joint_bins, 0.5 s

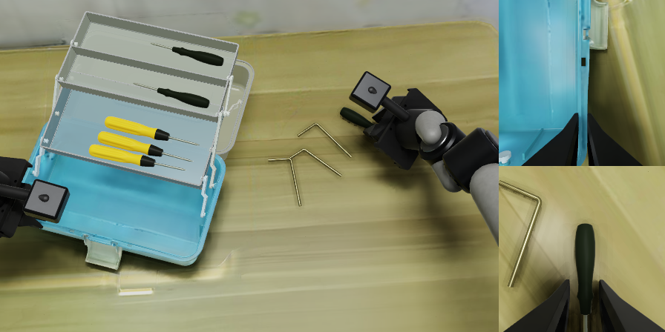R joints -37 21 -38 -46 5 9 -35, 599 -200 17, 45 37 -81, 80 -58 18, 24. L joints -36 52 -43 -73 -10 -19 -71, 451 291 71, -11 -32 -94, -96 29 1, 7. Camera 183 11 879, 38 -2 -92, -4 -100 0

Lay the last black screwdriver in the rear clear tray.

128 123 135 136 122 125 125 0 128 128 128 128 128 128 128 0
